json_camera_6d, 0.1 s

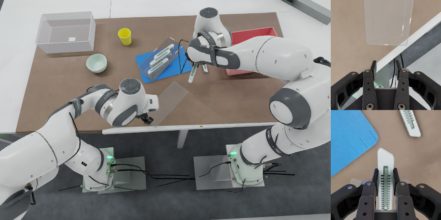R 165 -247 1075, 0 36 93, 95 30 -11, 23. L -113 45 991, 2 37 93, 77 59 -25, 41. Camera 1026, -2 -37 -93
{"right": {"position": [0.165, -0.247, 1.075], "rotation": [0.321, -0.885, 0.338, 0.947, 0.300, -0.113], "gripper": 0.023}, "left": {"position": [-0.113, 0.045, 0.991], "rotation": [0.635, -0.721, 0.277, 0.772, 0.586, -0.246], "gripper": 0.041}}

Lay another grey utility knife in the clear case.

{"right": {"position": [0.130, -0.285, 1.093], "rotation": [0.436, -0.838, 0.328, 0.900, 0.399, -0.177], "gripper": 0.000}, "left": {"position": [-0.113, 0.045, 0.991], "rotation": [0.635, -0.721, 0.277, 0.772, 0.585, -0.247], "gripper": 0.041}}
